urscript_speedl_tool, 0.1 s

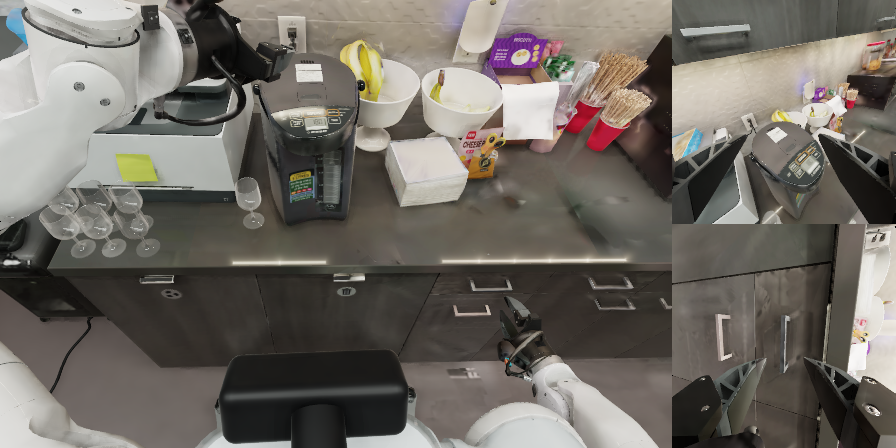R 451 845 410, -12 31 94, -4 -95 31, 46. L -97 253 515, 43 31 85, 85 17 -50, 88. Camera 756, 3 79 62, 100 -4 0

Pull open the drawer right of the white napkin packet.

speedl(in_tool([0.002, -0.001, 0.073, -0.01, -0.02, 0.03]), a=5) # right
rq_move(128) # right
speedl(in_tool([0.000, 0.000, 0.000, 0.00, 0.00, 0.00]), a=5) # left
rq_move(0) # left
